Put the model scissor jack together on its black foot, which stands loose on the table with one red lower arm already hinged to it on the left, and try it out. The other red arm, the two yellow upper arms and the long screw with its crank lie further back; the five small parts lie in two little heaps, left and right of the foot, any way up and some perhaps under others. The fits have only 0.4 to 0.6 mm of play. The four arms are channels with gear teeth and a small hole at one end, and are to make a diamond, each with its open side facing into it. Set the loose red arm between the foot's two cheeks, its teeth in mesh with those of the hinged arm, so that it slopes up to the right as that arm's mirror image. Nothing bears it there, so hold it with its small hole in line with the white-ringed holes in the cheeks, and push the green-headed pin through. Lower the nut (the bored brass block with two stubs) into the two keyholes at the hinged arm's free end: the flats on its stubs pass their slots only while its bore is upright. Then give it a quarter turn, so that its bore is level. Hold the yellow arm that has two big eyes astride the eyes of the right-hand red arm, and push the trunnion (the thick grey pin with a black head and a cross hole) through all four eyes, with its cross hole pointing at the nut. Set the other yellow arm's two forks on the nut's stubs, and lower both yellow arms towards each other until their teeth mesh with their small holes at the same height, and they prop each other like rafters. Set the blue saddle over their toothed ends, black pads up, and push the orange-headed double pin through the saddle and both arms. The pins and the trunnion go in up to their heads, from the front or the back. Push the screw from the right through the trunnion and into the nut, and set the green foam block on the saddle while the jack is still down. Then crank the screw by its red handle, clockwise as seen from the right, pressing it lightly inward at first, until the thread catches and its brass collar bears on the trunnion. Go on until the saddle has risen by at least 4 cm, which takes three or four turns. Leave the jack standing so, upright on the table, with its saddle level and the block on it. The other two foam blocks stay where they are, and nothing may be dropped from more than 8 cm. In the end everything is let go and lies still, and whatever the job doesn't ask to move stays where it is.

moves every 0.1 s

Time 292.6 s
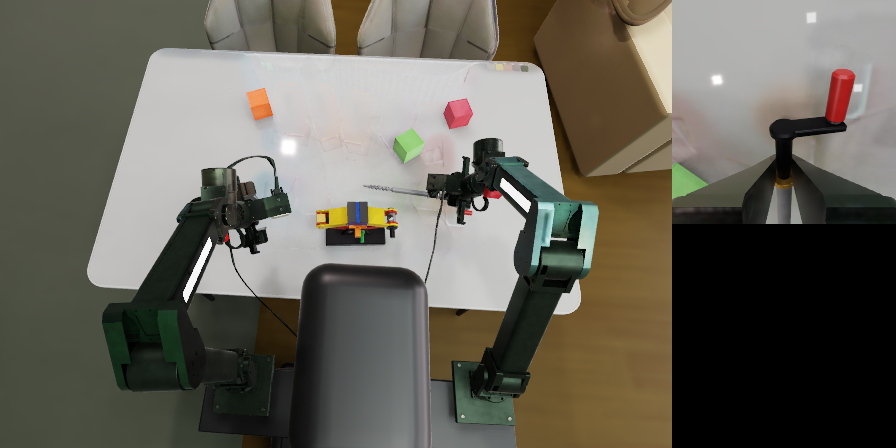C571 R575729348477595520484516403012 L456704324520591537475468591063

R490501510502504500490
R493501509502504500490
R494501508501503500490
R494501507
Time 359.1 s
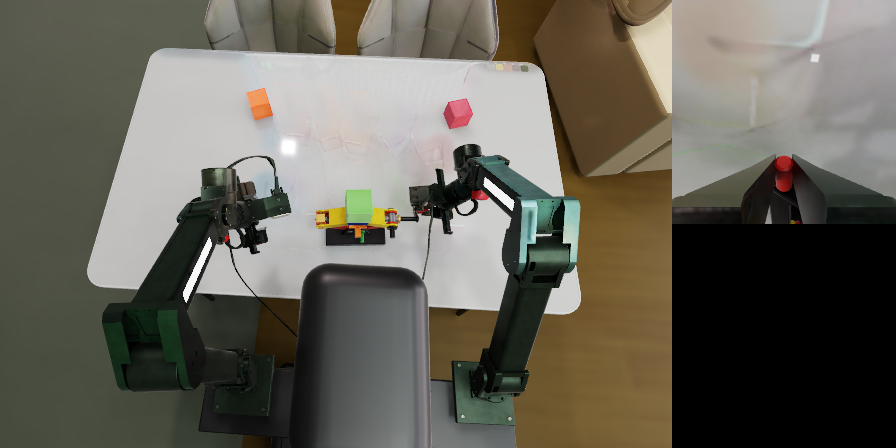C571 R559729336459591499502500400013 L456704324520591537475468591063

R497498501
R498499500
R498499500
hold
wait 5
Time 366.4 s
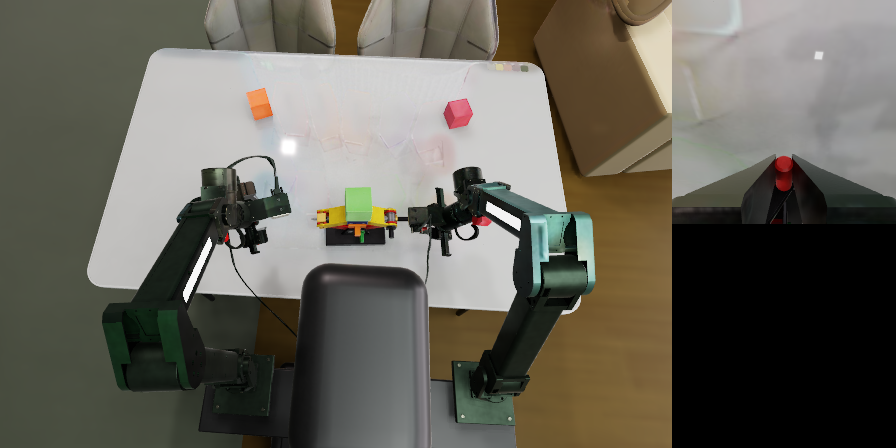C571 R557729323458591502500503400013 L456704324520591537475468591063

R501478486
R501475492
R501474499
R501472504
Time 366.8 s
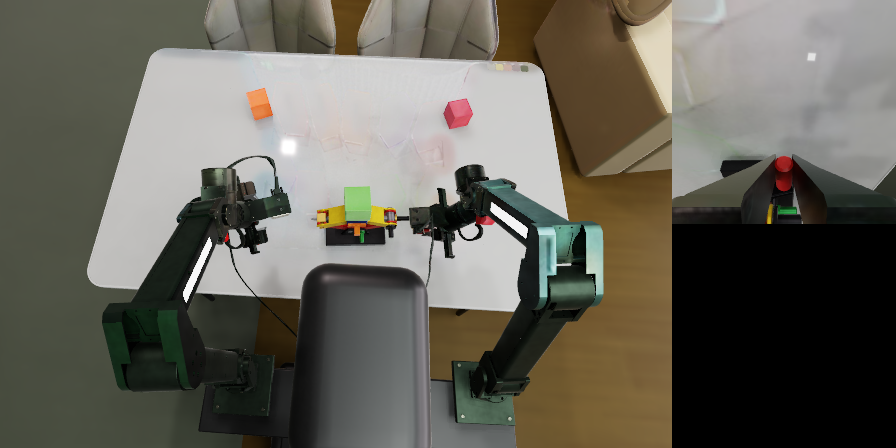C571 R557723320459591499501499400013 L456704324520591537475468591063

R501472511
R500473516
R500476521503499502490
R501479525504500502490
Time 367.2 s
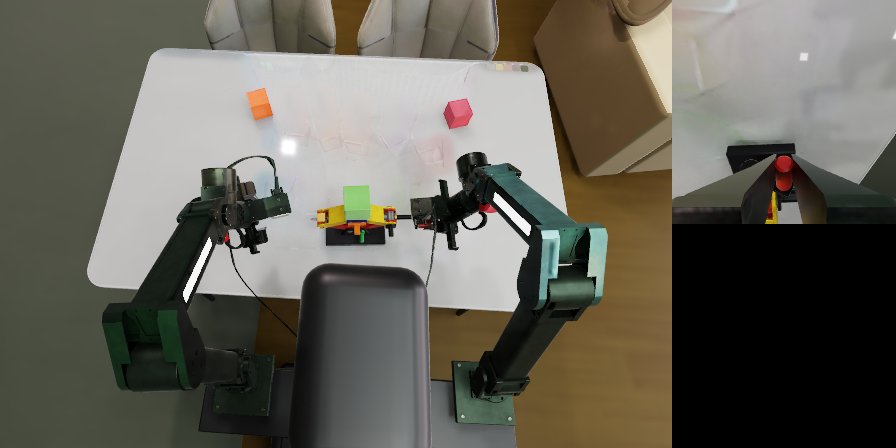C571 R557717322460591495502495400013 L456704324520591537475468591063

R500484530505500502490
R500486534506501502490
R500491537508501502490
R499496538509501502490
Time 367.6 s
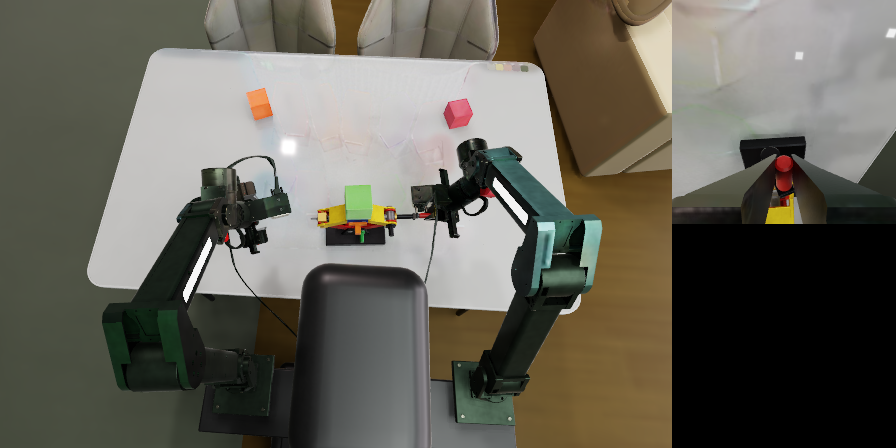C571 R557713328459591493502493400013 L456704324520591537475468591063

R499502537509501502490
R499508531507500501490
R499512521504500501490
R500512515
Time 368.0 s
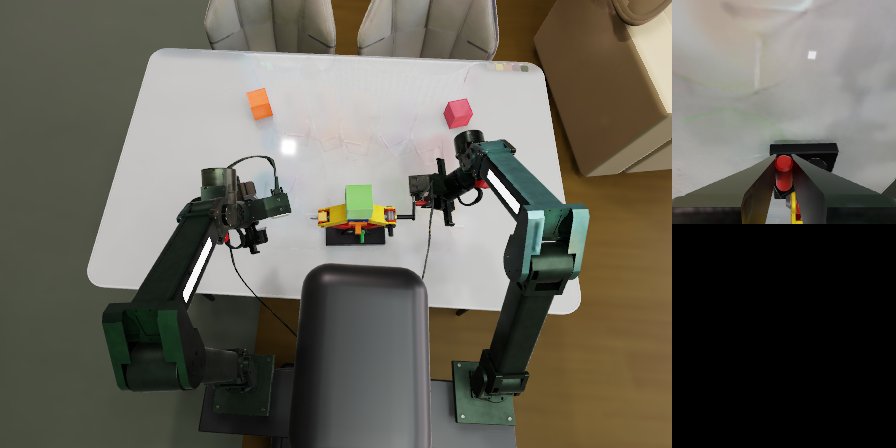C571 R556717337459591497501498400013 L456704324520591537475468591063

R500506510
R501505506
R501506504
R501509504
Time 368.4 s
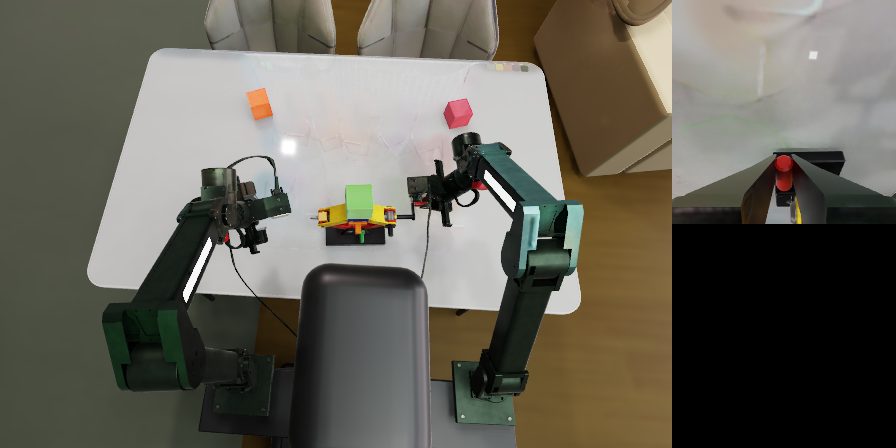C571 R556722338458591498501498400013 L456704324520591537475468591063

R501506503
R501503502
R501503501
R501504500
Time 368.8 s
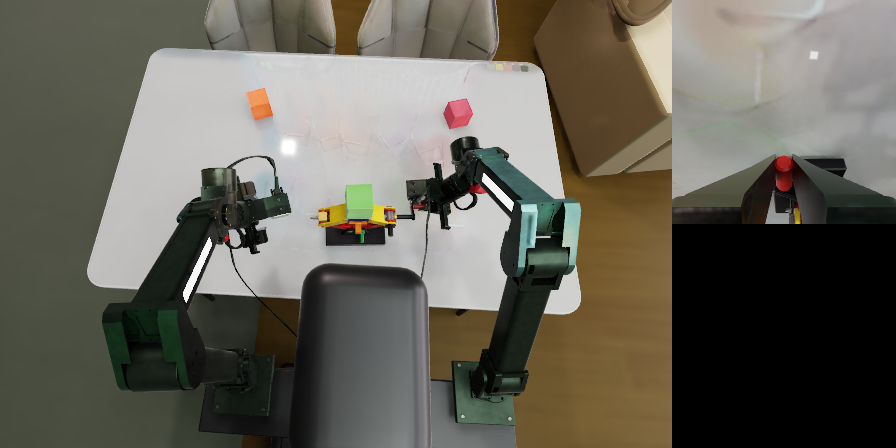C571 R556724337458591498501499400013 L456704324520591537475468591063

R501504499
R501503500
hold
R501498502
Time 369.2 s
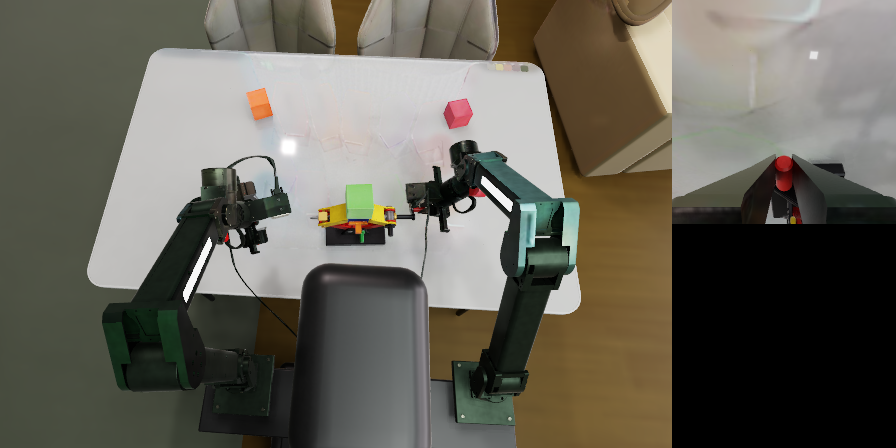C571 R556726336458591498501499400013 L456704324520591537475468591063

R501498502
R501498503
R501497503
R501497503
R501497503
R501497503
R501497503
R501498502
R501498502
R501498502
R501498502
R501499501
hold
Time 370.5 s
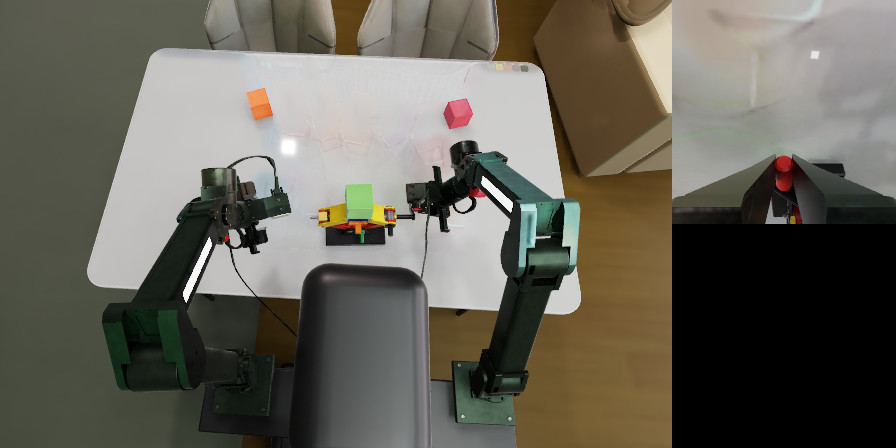C571 R556726336458591499502499400013 L456704324520591537475468591063

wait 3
R501506495
R501513490
R501516483
R501517477
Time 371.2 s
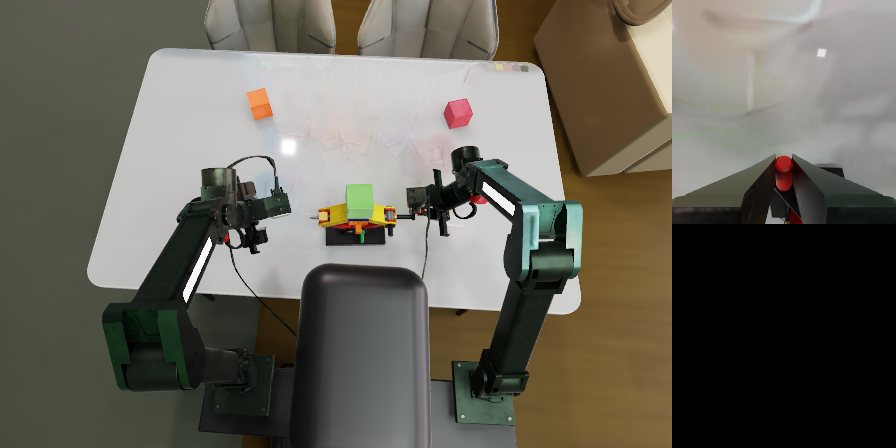C571 R556727335457590502502503400013 L456704324520591537475468591063

R501513475497500498490
R501509473496500498490
R501504472496500498490
R501500472496500498490
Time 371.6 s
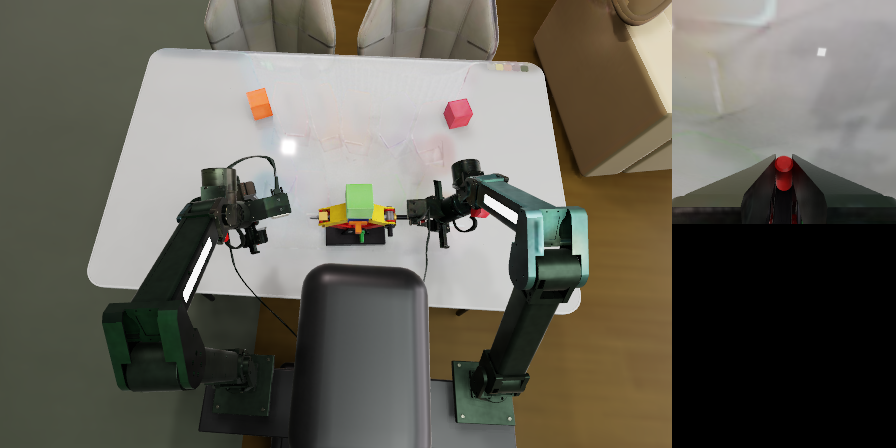C571 R556729328456590503501504400013 L456704324520591537475468591063

R501494475496499498490
R501490478496499498490
R501486481497500498490
R501484485497500498490
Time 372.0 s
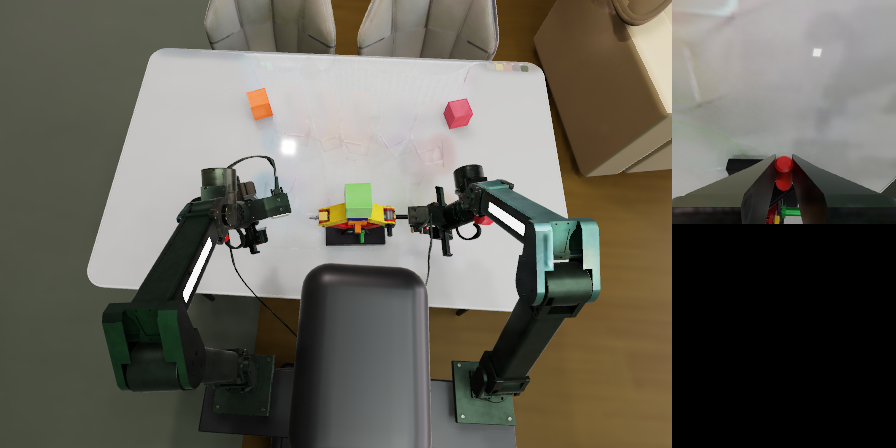C571 R556724322457590502501502400013 L456704324520591537475468591063

R501483491
R501482495
R501481501
R501480505
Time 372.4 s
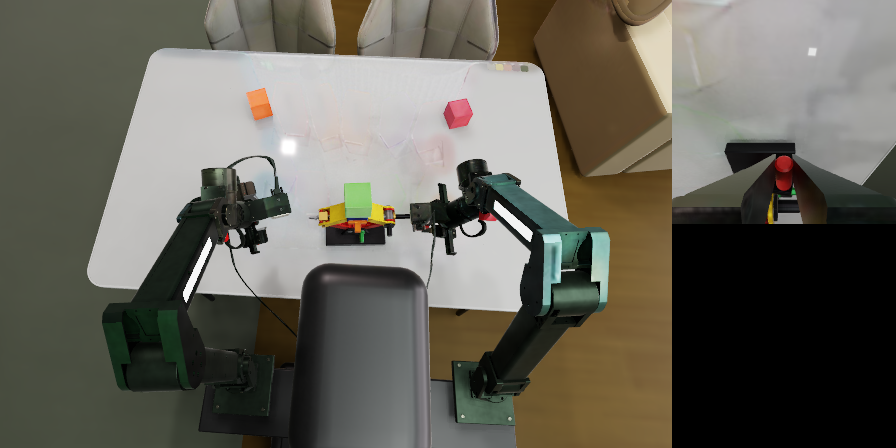C571 R556718320457590499502500400013 L456704324520591537475468591063

R501482509
R501483513
R501488516
R501493515
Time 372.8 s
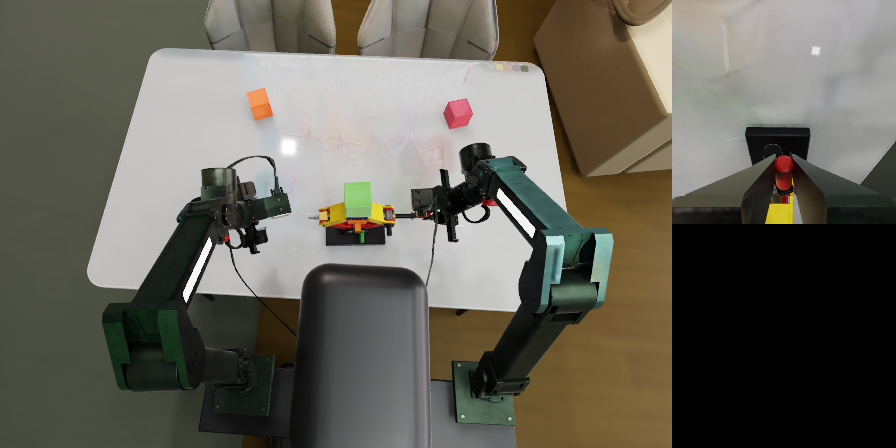C571 R555711327457590500502501400013 L456704324520591537475468591063

R501497514
R501499516
R501503517
R502506518
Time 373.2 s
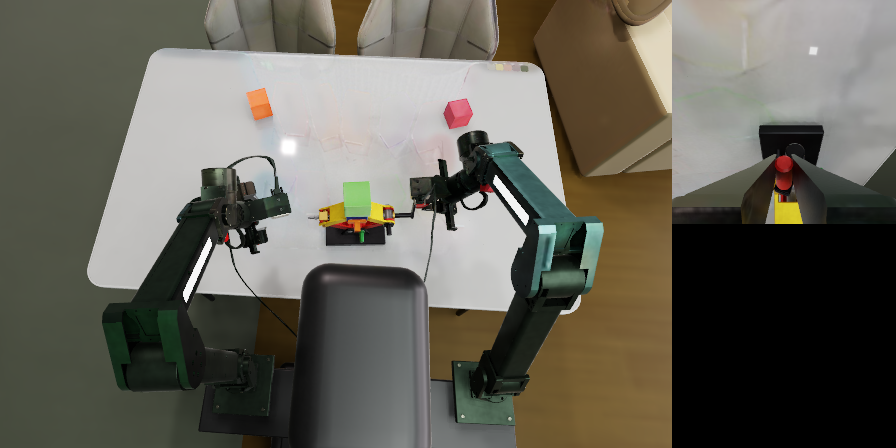C571 R555710333457590498502499400013 L456704324520591537475468591063

R502510517
R502513516
R502516514
R502519511
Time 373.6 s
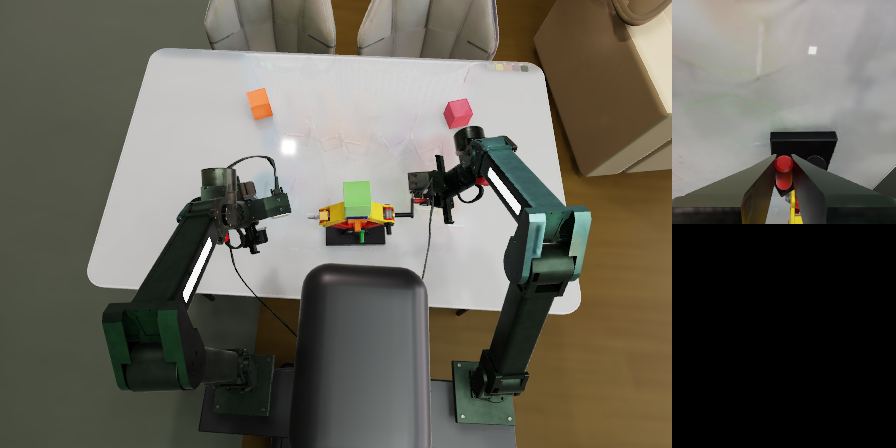C571 R554714337456590498502498400013 L456704324520591537475468591063

R502514508
R502514505
R502514502
R502516502
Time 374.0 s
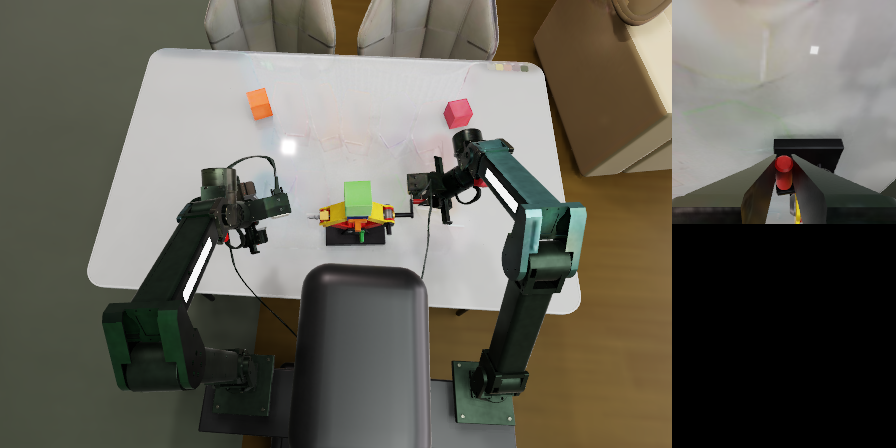C571 R554717338456590498502499400013 L456704324520591537475468591063

R502514501
R502513499
R502513498
R502514496
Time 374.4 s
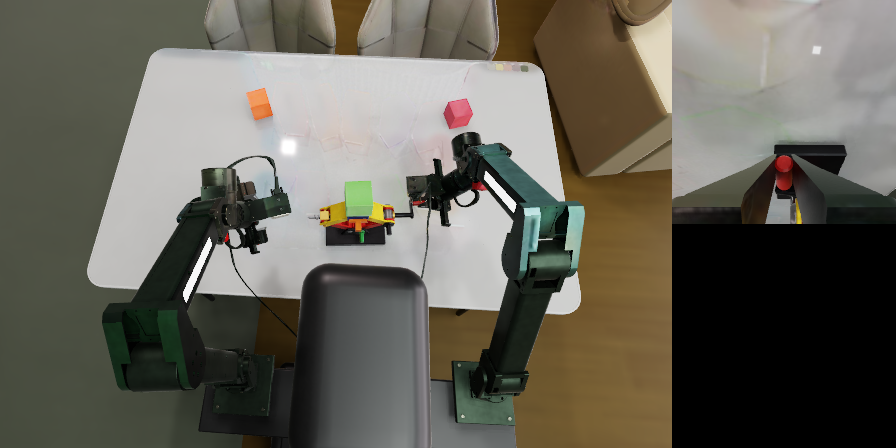C571 R554720338456590499502500400013 L456704324520591537475468591063

R502514495
R502512495
R502509496
R502507497
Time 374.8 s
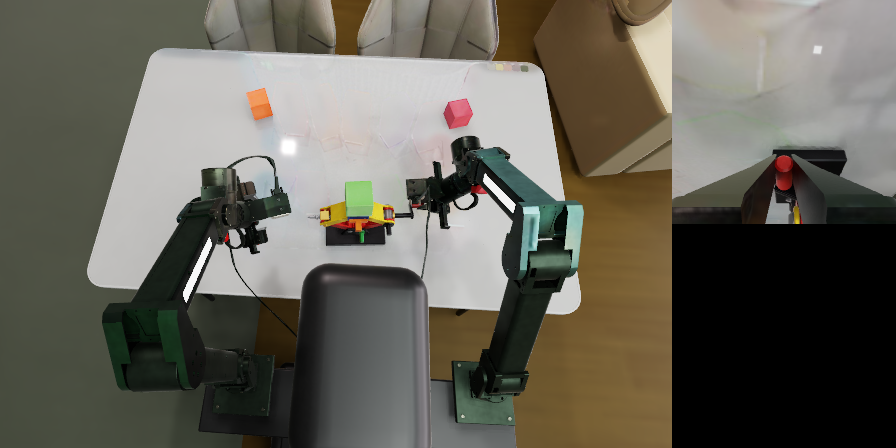C571 R555722337456590500502501400013 L456704324520591537475468591063

R502507497
R502507497
R502506497
R502505498
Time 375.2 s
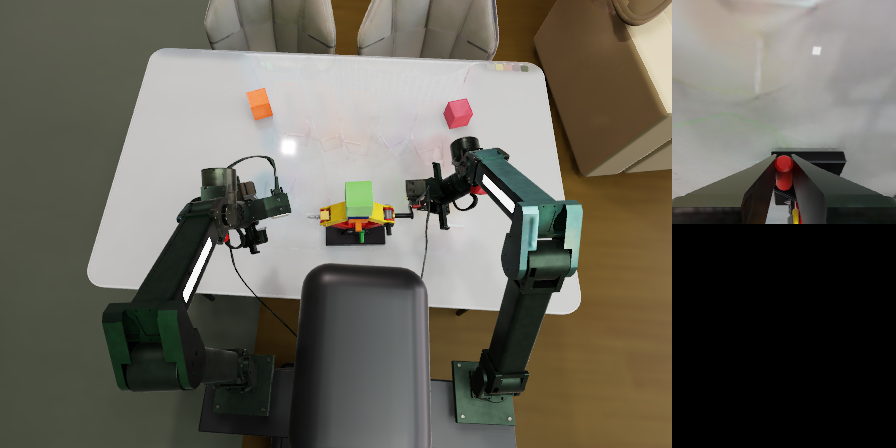C571 R555722337456590500502500400013 L456704324520591537475468591063

R502504499
R502503499
R501501500
R501501500
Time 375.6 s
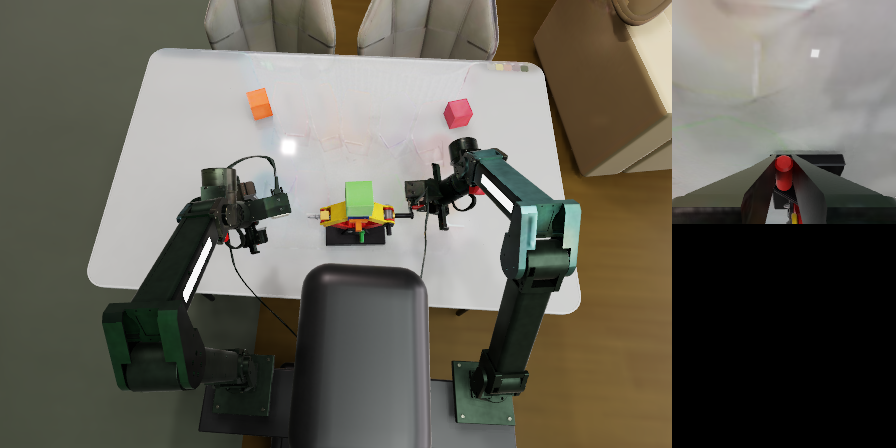C571 R555723337458591499502499400013 L456704324520591537475468591063

hold
hold
hold
R501506496
R501512491
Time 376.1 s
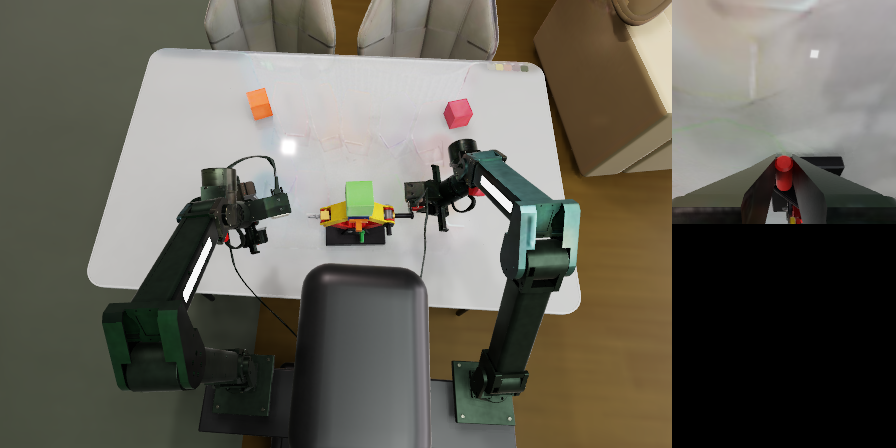C571 R555725335458591498501499400013 L456704324520591537475468591063

R501514486
R501511485
R501507483
R501506479
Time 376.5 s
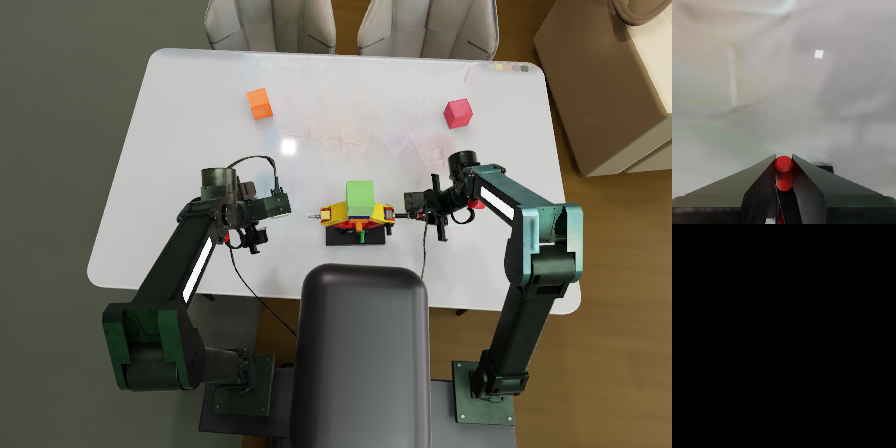C571 R555727331457590502501503400013 L456704324520591537475468591063

R501502476
R501499473
R501494474497499500490
R501490476497499500490
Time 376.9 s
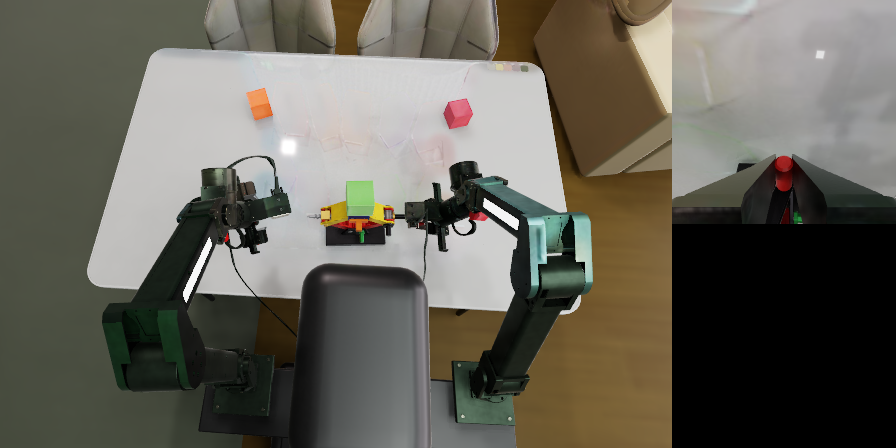C571 R555727325458591503500503400013 L456704324520591537475468591063

R501485480497498500490
R500481484497498500490
R500478488
R501477492
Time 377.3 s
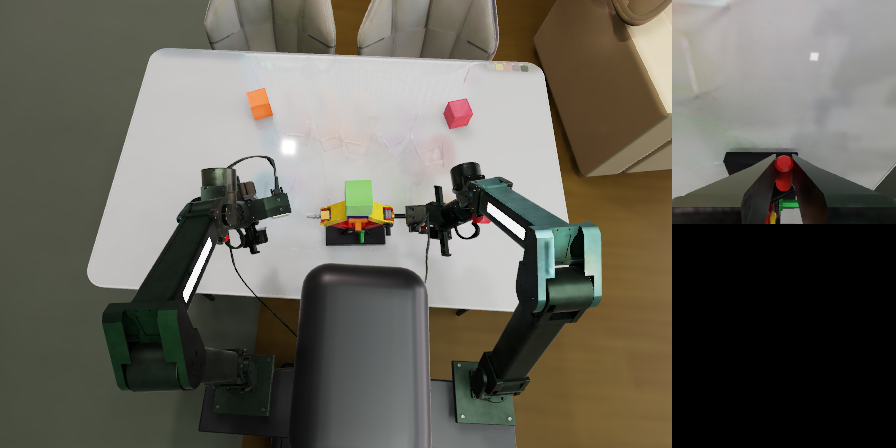C571 R554721321459591500501501400013 L456704324520591537475468591063

R500476498
R500474503
R500475509
R500476513
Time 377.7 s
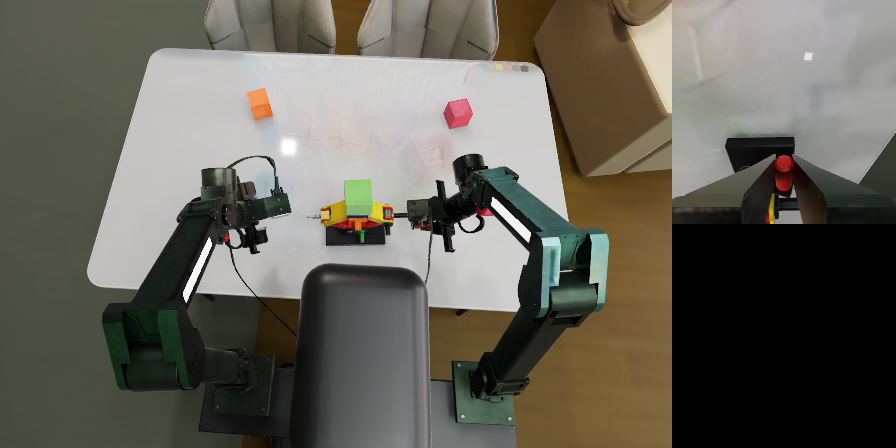C571 R554714321460591497502498400013 L456704324520591537475468591063

R500479517
R499482520502500502490
R499487522503500502490
R499490525503501502490
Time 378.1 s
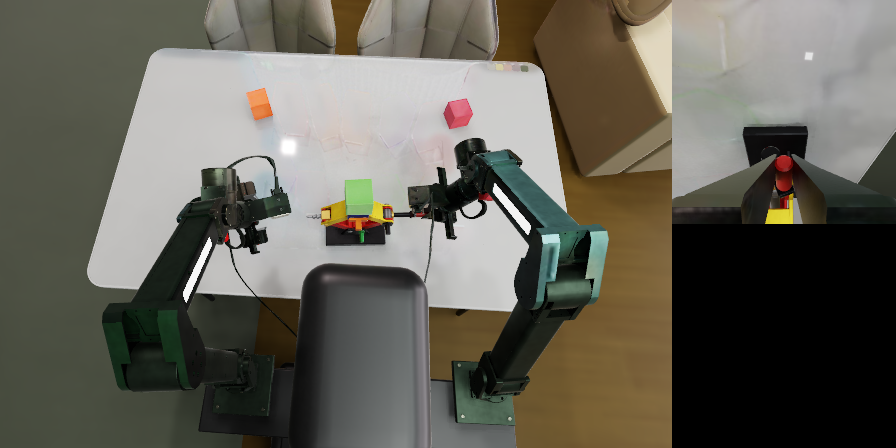C571 R554710328460591498502498400013 L456704324520591537475468591063

R499495524502501502490
R499499521
R500503517
R500505516
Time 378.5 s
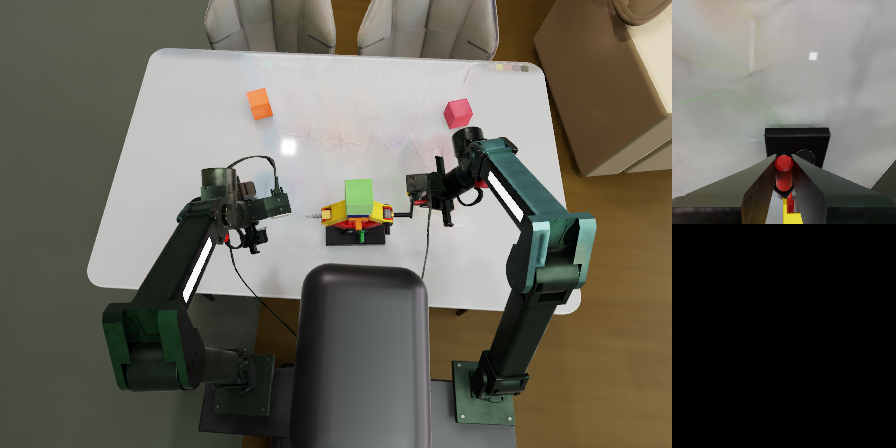C571 R554711334460591498502499400013 L456704324520591537475468591063

R500502510
R500503507
R500504506
R500506507
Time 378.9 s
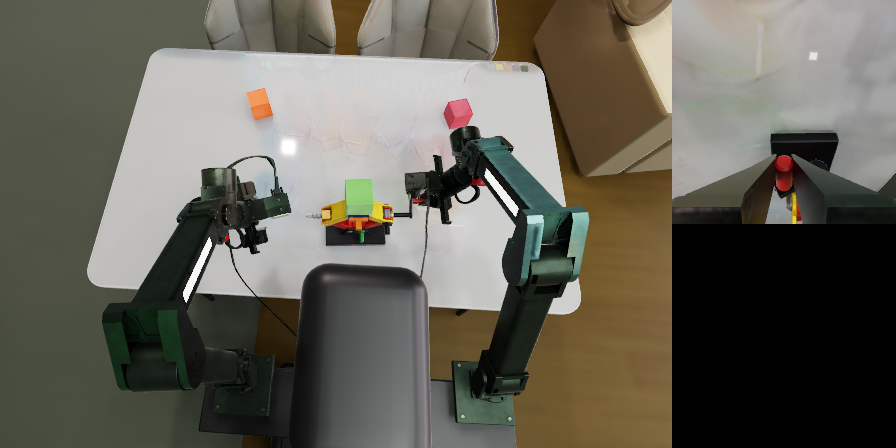C571 R554714337459591498501499400013 L456704324520591537475468591063

R500503504
R500502503
R500503502
R500505502
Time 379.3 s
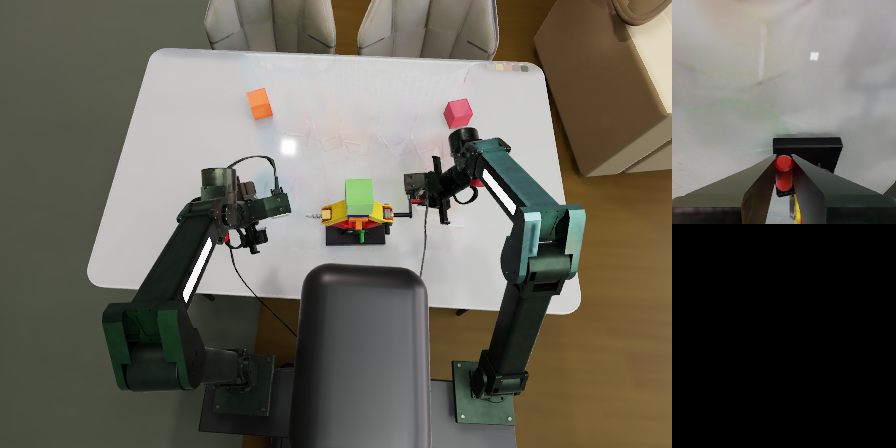C571 R554716338459591499501499400013 L456704324520591537475468591063

R500506501
R500504501
hold
hold
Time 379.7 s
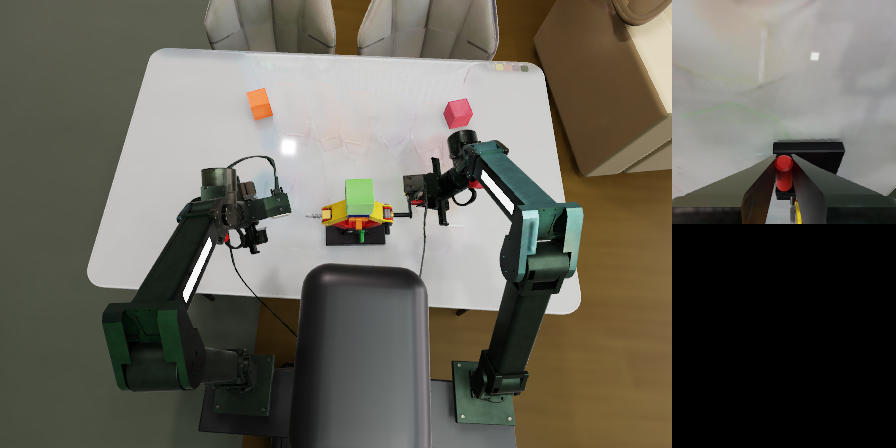C571 R554718338459591499501499400013 L456704324520591537475468591063

hold
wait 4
R500499500501499502518
R500499500501499501518
R500499500500499500515
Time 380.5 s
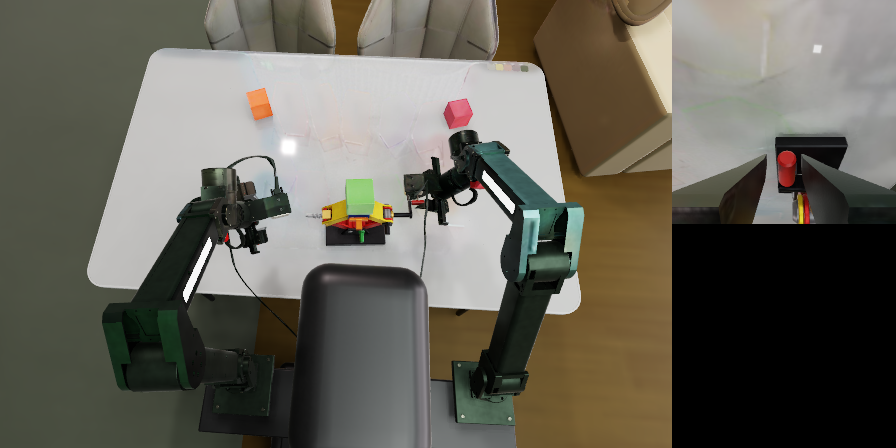C571 R553718338456590500501500400028 L456704324520591537475468591063

R503500499
R504500499
R504501499
R502501499
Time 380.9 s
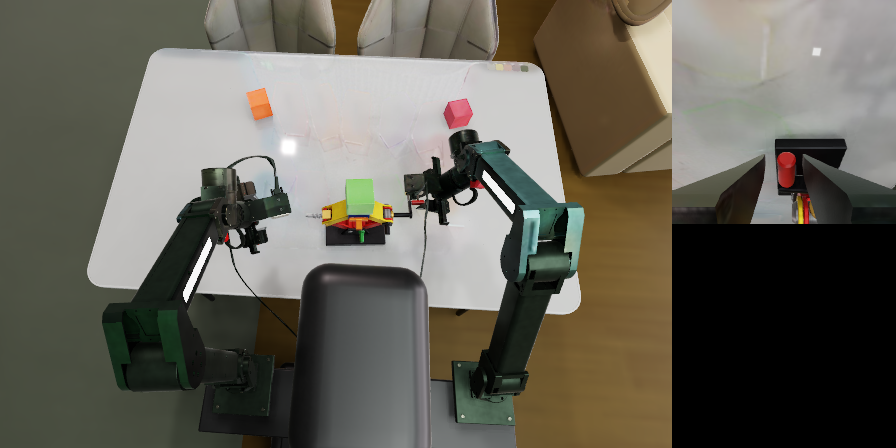C571 R553718338457590499501500400030 L456704324520591537475468591063

hold
hold
hold
hold
R505490500
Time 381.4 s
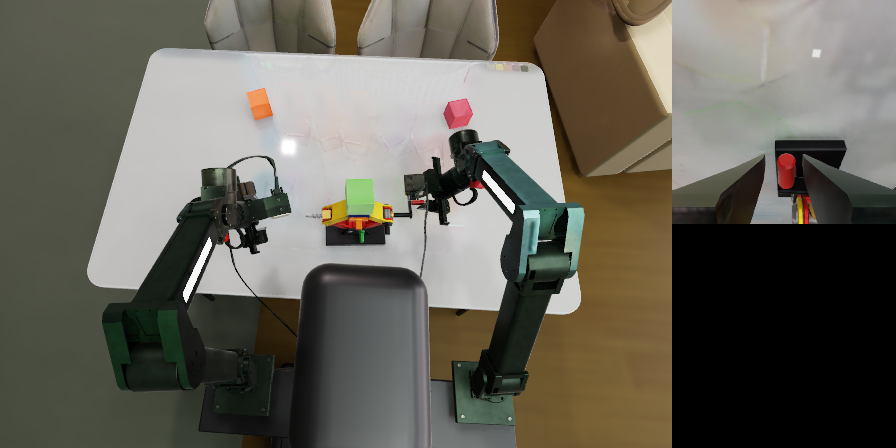C571 R554718338458591499502500400030 L456704324520591537475468591063

R510479500
R517470500
R522468499
R530469497
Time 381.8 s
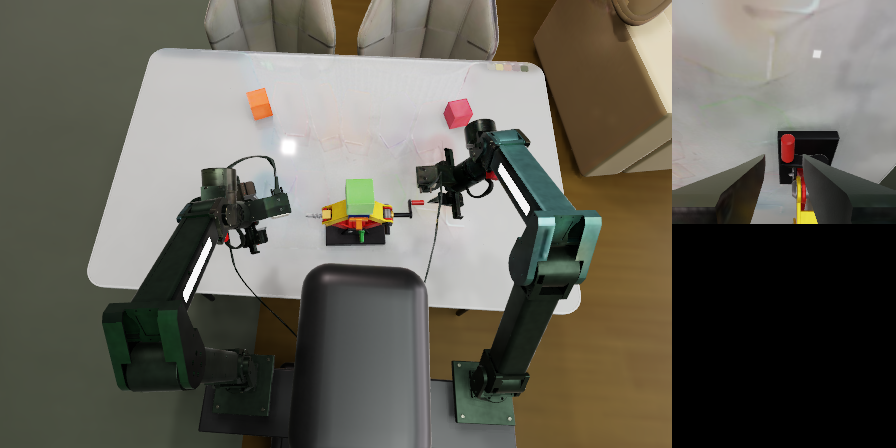C571 R559709339458591500501501400030 L456704324520591537475468591063

R536470496
R525481496
R509492496
R498499497
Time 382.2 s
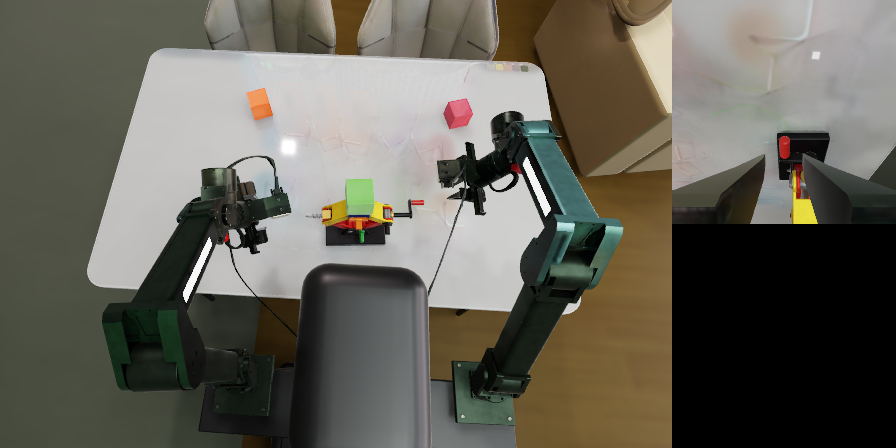C571 R568701338458591500501500400030 L456704324520591537475468591063

R498499499
hold
hold
hold
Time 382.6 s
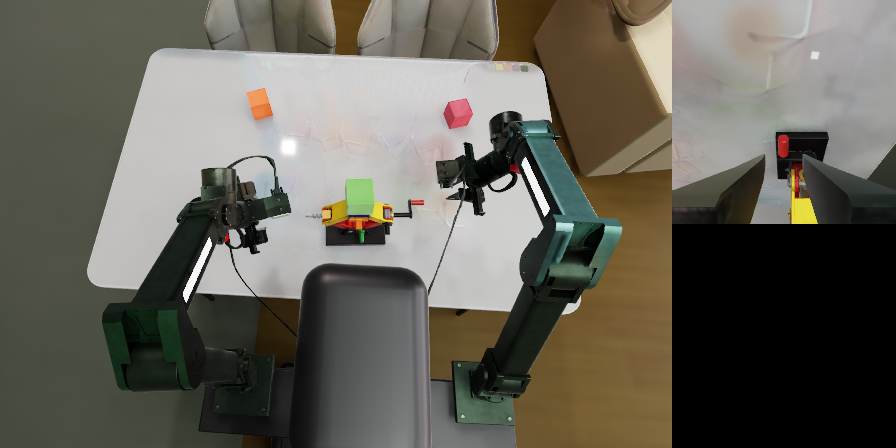C571 R568701338458591499502500400030 L456704324520591537475468591063

hold
hold
hold
hold
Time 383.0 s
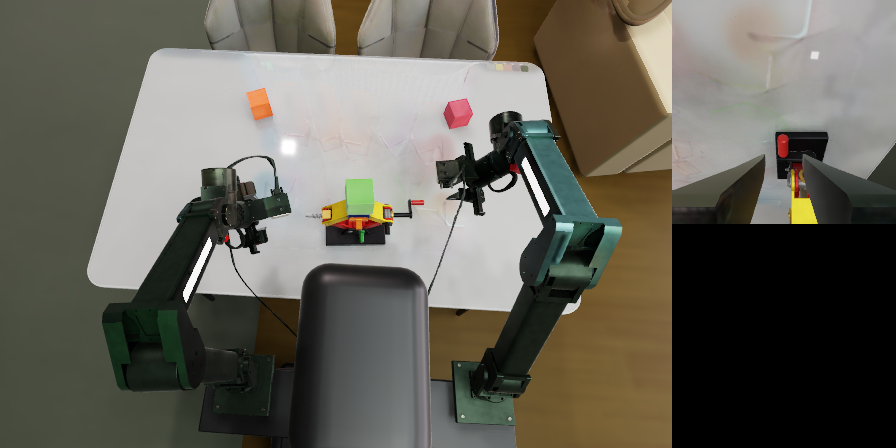C571 R568701338458591499502500400030 L456704324520591537475468591063

hold
hold
hold
hold
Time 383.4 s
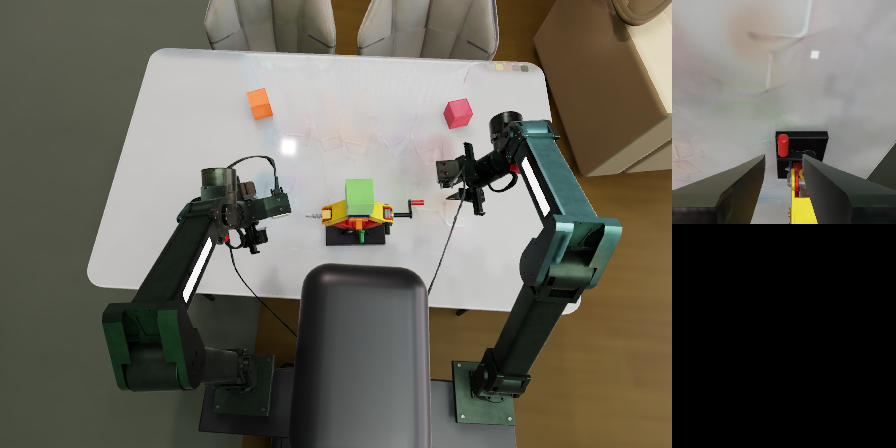C571 R568701338458591499502500400030 L456704324520591537475468591063

done
